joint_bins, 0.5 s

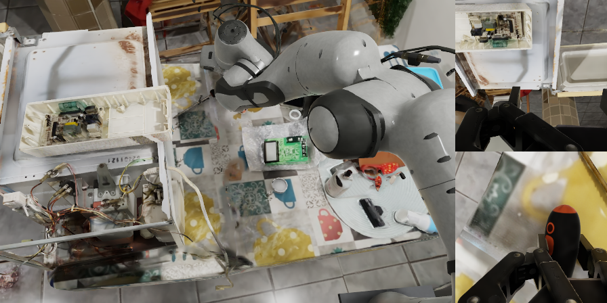R joints 15 81 8 -57 -34 151 -80, 757 -94 36, 31 -5 -95, -81 -53 -24, 37. L joints 3 -62 8 -161 2 127 6, 352 402 582, 49 -2 -87, 0 100 -2, 89. Camera 65 10 904, 45 -8 -89, -9 -100 4

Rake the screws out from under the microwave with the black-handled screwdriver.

134 127 126 126 127 127 136 0 128 128 128 128 128 128 128 255
